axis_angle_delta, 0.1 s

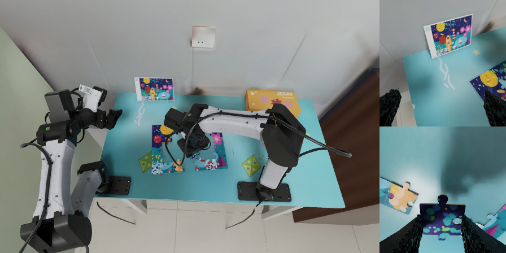R 131 -29 64, 1 1 -100, 57 -82 -1, 44. L 231 282 198, 76 -33 -57, -39 -92 1, 94. Camera -195 -25 826, 50 1 -87, 4 -100 1

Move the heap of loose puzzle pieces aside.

right position: 2.0 -1.4 2.6; rotation: 0.04 0.02 -1.00 25.9; gripper: 3.2
left position: 0.0 0.0 0.0
